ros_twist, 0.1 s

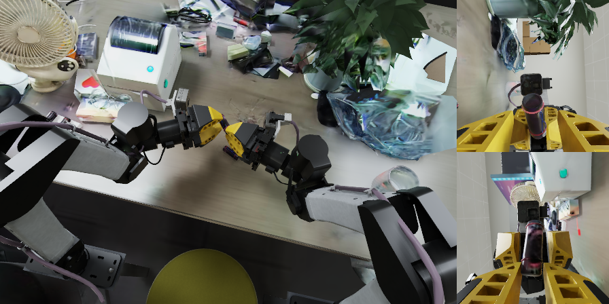R 329 12 163, 33 94 -2, -2 -1 -100, 18. L 349 51 161, 48 -88 0, 0 0 100, 39. Camera 24 -7 698, 43 3 -90, 20 -98 7

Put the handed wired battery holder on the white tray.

right_twist: {linear: {x: 0.000, y: 0.000, z: 0.000}, angular: {x: 0.00, y: 0.00, z: 0.00}}
right_gripper: {position: 0.005}
left_twist: {linear: {x: 0.014, y: -0.022, z: -0.003}, angular: {x: 0.00, y: 0.00, z: 0.00}}
left_gripper: {position: 0.040}
